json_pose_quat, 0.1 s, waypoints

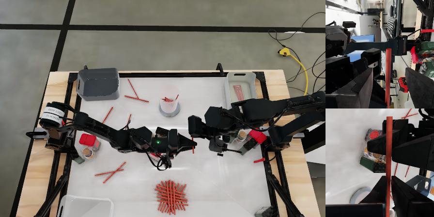R -26 -95 229, 2 62 -78, -1 78 62, 4. L -61 -88 220, -1 -100 -4, 0 4 -100, 34. Camera -305 13 1049, 42 0 -91, 0 -100 -1
{"right": {"position": [-0.026, -0.095, 0.229], "rotation": [0.008, -0.001, 0.944, 0.329], "gripper": 0.004}, "left": {"position": [-0.061, -0.088, 0.220], "rotation": [0.003, -0.002, -0.721, 0.693], "gripper": 0.034}}

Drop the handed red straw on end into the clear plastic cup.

{"right": {"rotation": [0.009, -0.003, 0.944, 0.331], "gripper": 0.000}, "left": {"position": [-0.061, -0.088, 0.219], "rotation": [0.006, 0.001, -0.718, 0.696], "gripper": 0.000}}
